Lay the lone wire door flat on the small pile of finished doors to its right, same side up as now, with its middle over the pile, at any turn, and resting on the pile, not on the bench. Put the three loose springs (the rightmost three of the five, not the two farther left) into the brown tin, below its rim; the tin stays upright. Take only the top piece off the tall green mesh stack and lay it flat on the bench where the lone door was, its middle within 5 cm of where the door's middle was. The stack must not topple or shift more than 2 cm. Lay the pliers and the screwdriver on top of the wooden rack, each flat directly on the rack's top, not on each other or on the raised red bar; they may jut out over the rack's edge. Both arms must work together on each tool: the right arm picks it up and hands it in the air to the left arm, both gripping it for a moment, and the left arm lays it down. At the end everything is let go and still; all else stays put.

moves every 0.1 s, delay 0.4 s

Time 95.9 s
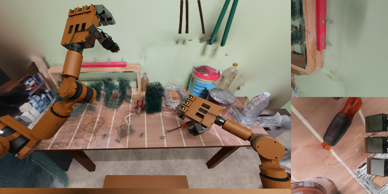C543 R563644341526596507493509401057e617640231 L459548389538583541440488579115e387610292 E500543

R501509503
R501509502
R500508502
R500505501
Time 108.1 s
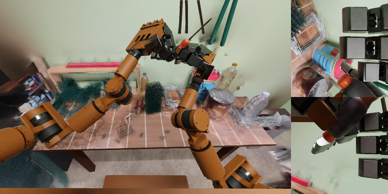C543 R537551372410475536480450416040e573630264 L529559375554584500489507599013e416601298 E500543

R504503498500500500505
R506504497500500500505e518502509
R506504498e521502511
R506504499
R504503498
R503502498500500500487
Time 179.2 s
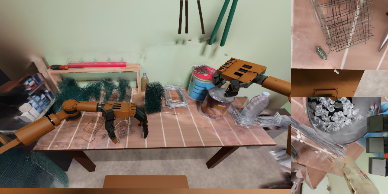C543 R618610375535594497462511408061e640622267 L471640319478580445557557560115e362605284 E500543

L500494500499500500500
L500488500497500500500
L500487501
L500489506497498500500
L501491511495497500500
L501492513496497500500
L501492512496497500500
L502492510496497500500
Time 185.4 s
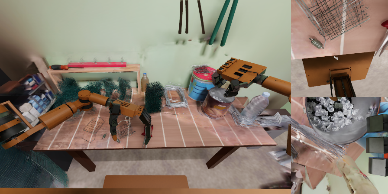C543 R618610375535594497462511408061e640622267 L474635317461568439565568533114e380600297 E500543

L501500498
L502500498500502500500
L501500498500503500500
L501500498
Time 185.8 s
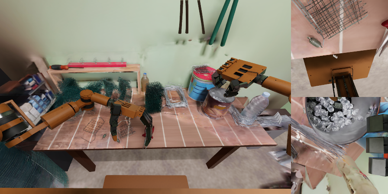C543 R618610375535594497462511408061e640622267 L474635316458568440567568531114e382599298 E500543

L502500498500502500500
L501500498500503500500
L501500498
L501500499500502500500
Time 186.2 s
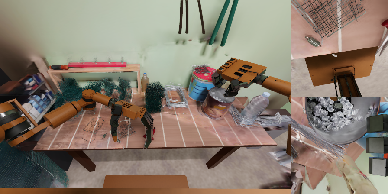C543 R618610375535594497462511408061e640622267 L475635315456568441568568528114e385599299 E500543

Le505503499
hold
hold
hold
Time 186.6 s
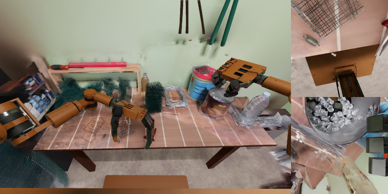C543 R618610375535594497462511408061e640622267 L475635314454568443569568526114e387599299 E500543

hold
hold
L501496503
L501492506
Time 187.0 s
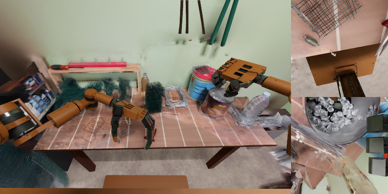C543 R618610375535594497462511408061e640622267 L475635314454568443569568525114e388599299 E500543

L500488503501499500500
L499486500502498500500
L498486499502499499500
L497487500502499499500
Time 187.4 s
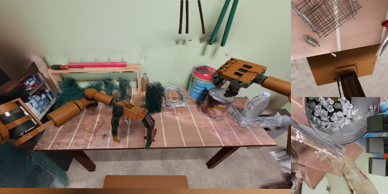C543 R618610375535594497462511408061e640622267 L475635315453568444569568525115e388599300 E500543

L498489500
L497490498502498499477
L495489496503497499477e483506492
L494488496503496499500e483505492
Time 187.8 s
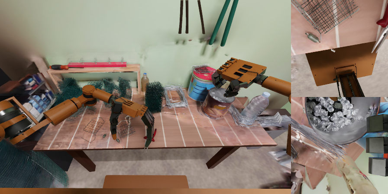C543 R618610375535594497462511408061e640622267 L475630314454569445569567528115e386597300 E500543

L495488496503497499500
L494488496503497499500
L495488496503497498500
L494489496503497499500
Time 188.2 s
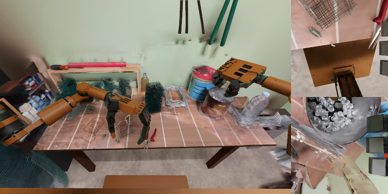C543 R618610375535594497462511408061e640622267 L474624313457572446569565532091e379597298 E500543

L496493498
L499497500
hold
hold
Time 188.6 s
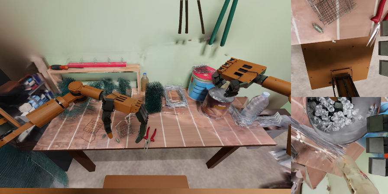C543 R618610375535594497462511408061e640622267 L471619311461575447568562538091e372597296 E500543

hold
L507493504500498497500e501500500
L524472514501494492500e506498504
L543445525501489486500e514495509
L555419533500485479500e520492512
L556401537498484476500e523490514
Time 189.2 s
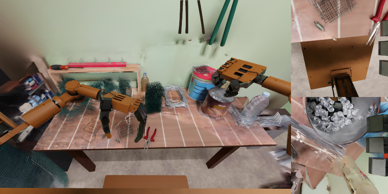C543 R618610375535594497462511408061e640622267 L471618311461576447568562539091e370597295 E500543

L550390535496484475500e526487515
L539391530494486475500e524488513
L526402525493489478500e522488511
L516423518494492483500e517490508
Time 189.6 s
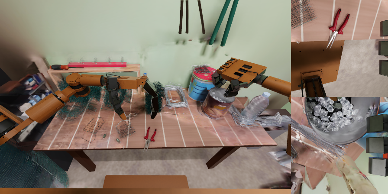C543 R618610375535594497462511408061e640622267 L490591323491582443572545553091e376594299 E500543

L508454510496495490500e510494504
L502483503498498496500e504498501
L501498500
hold
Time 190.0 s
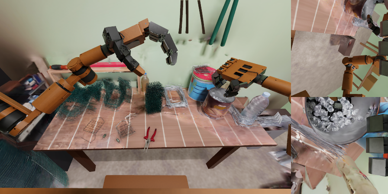C543 R618610375535594497462511408061e640622267 L505548336530573438572525565091e386590304 E500543

hold
hold
R489496494500497501500e501499500
R462488479498489504500e501498502
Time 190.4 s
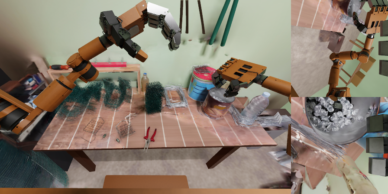C543 R618610375535594497462511408061e640622267 L506539337537569438572522566091e388588305 E500543

R435481458495480506500e501496506
R424480439493474505500e501495507
R430485430493473502500e501495507
R447492435494477499500e501496506
R470497457496485498500e501497504
R490499484499494499500e501498502
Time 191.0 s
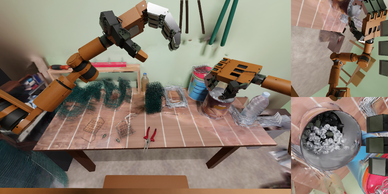C543 R598605362529596498482504402061e640621268 L506539337537569438572522566091e388589305 E500543

R499499497
hold
hold
hold
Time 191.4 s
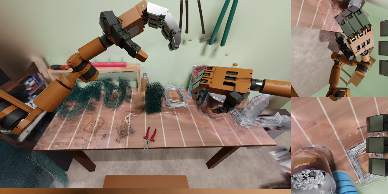C543 R578603339530595499511495401061e641620270 L506539337537569438572522566091e388589305 E500543

R497503501499499500500e498501501
R487512503498495500500e491504503
R474523505498489501500e483508504
R460533504497485503500e476511504
R447539501497482504500e469513505
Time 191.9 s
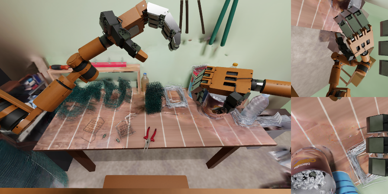C543 R578602339530595499511495401061e640620271 L506539337537569438572522566091e388589305 E500543

R437544497498479505500e465513505
R431546492498479506500e463512504
R427544486498480507500e461511503
R428541482499481507500e462509502
